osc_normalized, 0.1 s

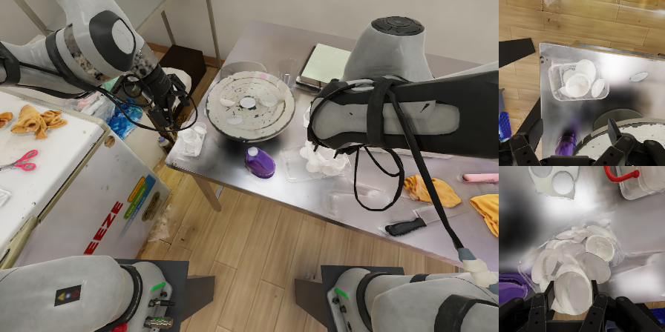R 370 -212 143, -1 0 -100, -39 -92 1, 53. L 473 210 158, -5 -27 -96, 98 -18 0, 89. Camera 52 -16 688, 44 3 -90, 3 -100 -2

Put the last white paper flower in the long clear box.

[-0.012, 0.047, -0.018, 0.000, 0.001, 0.014, 0.73, 0.000, 0.000, 0.000, 0.000, 0.000, 0.000, -1.00]
